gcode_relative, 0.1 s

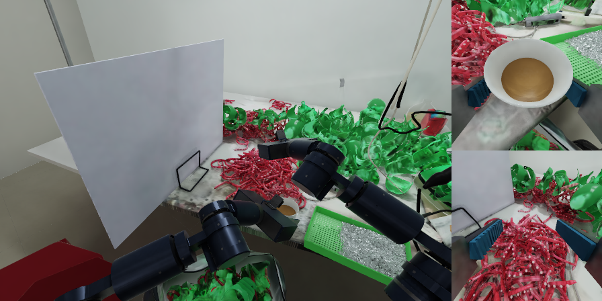R 804 -166 163, 87 22 -43, 25 -97 0, 73. L 590 -182 50, 48 -67 -56, -81 -59 0, 75. Base. Camera 140 2 557, 85 -1 -53, -2 -100 -1

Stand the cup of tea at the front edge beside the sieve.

T1 G91 G1 X0.0 Y0.0 Z0.0 A0.0 B0.0 C0.0 S72.0
T2 G91 G1 X0.0 Y0.0 Z0.0 A0.0 B0.0 C0.0 S90.0
